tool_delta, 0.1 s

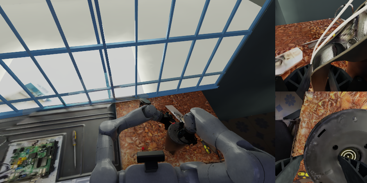R 294 874 343, 1 100 0, -39 1 92, 56. L 296 1004 502, 86 50 -12, -14 0 -99, 23. Camera 1090, 1 77 64, 100 -1 0

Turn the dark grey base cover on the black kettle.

R493503500498501481459 L500500500500500500477
